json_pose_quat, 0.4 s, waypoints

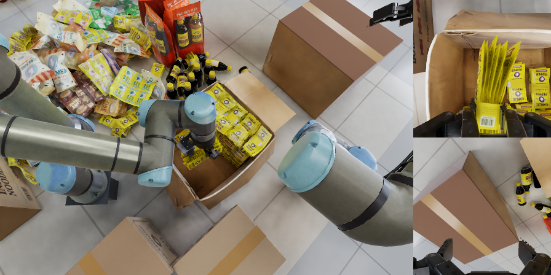R 379 -537 619, 49 2 -87, -2 100 1, 88. L 88 6 336, -4 -3 -100, 80 59 -5, 29. Camera -163 5 1120, 36 -1 -93, -3 -100 -1
{"right": {"position": [0.379, -0.537, 0.619], "rotation": [0.254, -0.009, 0.967, 0.008], "gripper": 0.088}, "left": {"position": [0.088, 0.006, 0.336], "rotation": [0.010, -0.451, -0.892, 0.023], "gripper": 0.029}}

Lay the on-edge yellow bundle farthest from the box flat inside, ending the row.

{"left": {"position": [0.079, -0.036, 0.197], "rotation": [0.057, -0.414, -0.902, 0.107], "gripper": 0.000}}
